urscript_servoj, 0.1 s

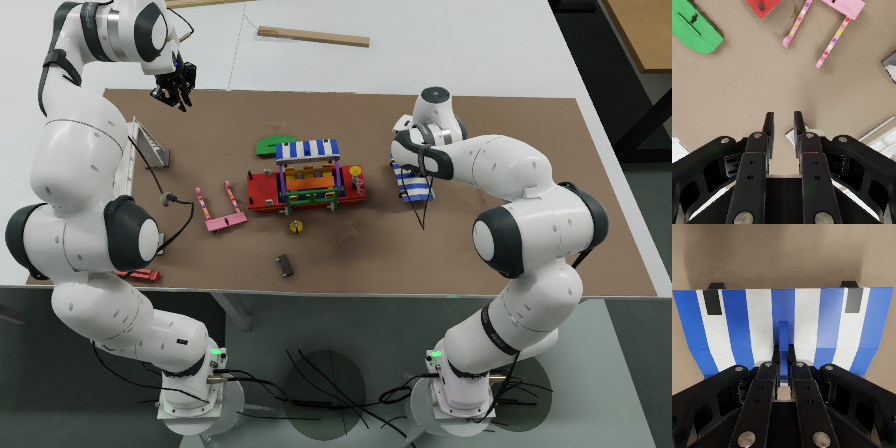R joints 14 8 -2 -123 -4 131 -85, 549 -274 64, 3 -5 -100, 99 17 3, 9. L joints -13 1 9 -89 1 90 121, 558 374 340, -1 0 -100, -84 54 0, 20. Camera -189 -7 1126, 46 -1 -89, 0 -100 2
servoj([0.2371, 0.1409, -0.0434, -2.1431, -0.0669, 2.2846, -1.4916]) # right
rq_move(229) # right
servoj([-0.2278, 0.0182, 0.1552, -1.5594, 0.0132, 1.5754, 2.1057]) # left
rq_move(197) # left

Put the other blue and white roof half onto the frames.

servoj([0.2505, 0.0031, -0.0106, -2.1207, -0.1262, 2.1579, -1.5660]) # right
rq_move(254) # right
rq_move(198) # left
